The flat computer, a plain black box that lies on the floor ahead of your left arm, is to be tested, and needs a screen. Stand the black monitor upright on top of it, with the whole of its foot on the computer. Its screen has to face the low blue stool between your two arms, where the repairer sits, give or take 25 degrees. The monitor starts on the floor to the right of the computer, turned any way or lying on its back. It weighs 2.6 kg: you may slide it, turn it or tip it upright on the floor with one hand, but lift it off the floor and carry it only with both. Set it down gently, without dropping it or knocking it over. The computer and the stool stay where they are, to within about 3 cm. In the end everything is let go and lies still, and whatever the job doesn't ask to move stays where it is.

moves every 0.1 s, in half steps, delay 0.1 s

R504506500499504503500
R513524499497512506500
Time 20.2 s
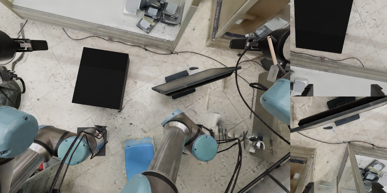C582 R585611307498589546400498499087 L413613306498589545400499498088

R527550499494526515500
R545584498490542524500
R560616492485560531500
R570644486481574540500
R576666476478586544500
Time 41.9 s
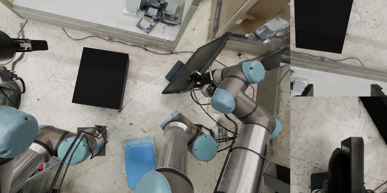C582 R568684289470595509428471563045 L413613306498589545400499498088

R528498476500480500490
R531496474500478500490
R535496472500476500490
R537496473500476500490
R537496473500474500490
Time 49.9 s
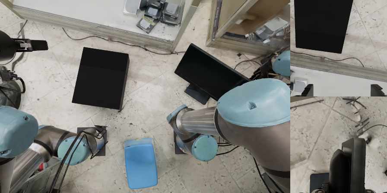C582 R644685288492595470445470422044 L413613306498589545400499498088

R510500497
R510502497501500502490
R510502497
R509500495
R507500496
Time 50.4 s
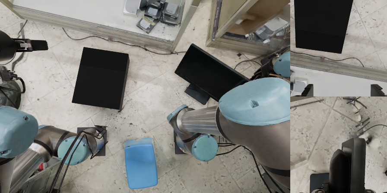C582 R645685287491595470446470422044 L413613306498589545400499498088

R505498497
R505498497
R504498498
R504498498
R504498498
R504498498
R504498498
R503498501
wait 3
L506500503
L524502514495496496500
L551504531489492492500
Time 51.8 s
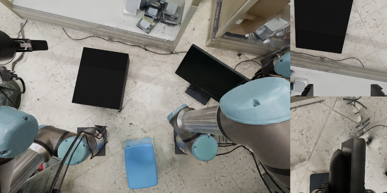C582 R646685287491595470445470422044 L413613306498589545400499498088

L586508548483486489500
L624512564476480486500
L661518576471474484500
L695526580466470484500
L725534577464466488500
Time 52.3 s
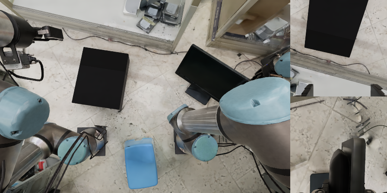C582 R646685287491595470445471422044 L427615313500593537401504490088

L747544567461462492500
L695536548470470496500
L704544534472468499500
L707550523472468504500
L721556511474466507500
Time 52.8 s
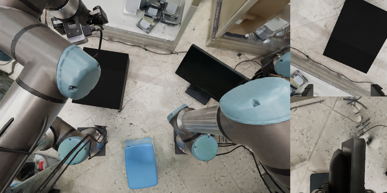C582 R646685287491595471445471422044 L459620323499598520404505472088

L722560501474466510500
L707560491479468512500
L676554483482474512500
L633542484488480511500
L586528487492486507500
